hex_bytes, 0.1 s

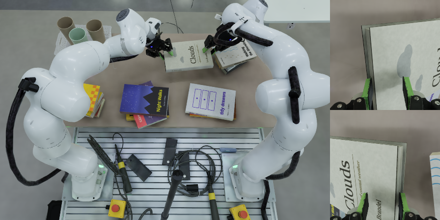R 221 1030 773, -52 85 -6, 85 53 9, 47. L 10 1027 748, 52 85 6, 85 -52 11, 46. Camera 1171, 0 92 40, 100 0 0

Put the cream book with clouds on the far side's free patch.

8937FA86F80080080079B89379882B8008008007AF
